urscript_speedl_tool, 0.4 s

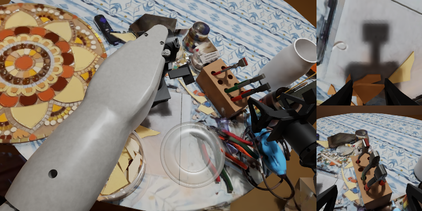R 356 447 248, -23 38 90, 97 4 23, 89. L 89 561 280, 9 100 0, 29 -3 -96, 41. Camera 629, 18 89 42, 98 -20 0

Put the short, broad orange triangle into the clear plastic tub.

speedl(in_tool([0.000, 0.000, 0.000, 0.00, 0.00, 0.00]), a=5) # right
rq_move(2) # right
speedl(in_tool([-0.087, 0.091, -0.196, -0.11, 0.26, 0.12]), a=5) # left
rq_move(175) # left
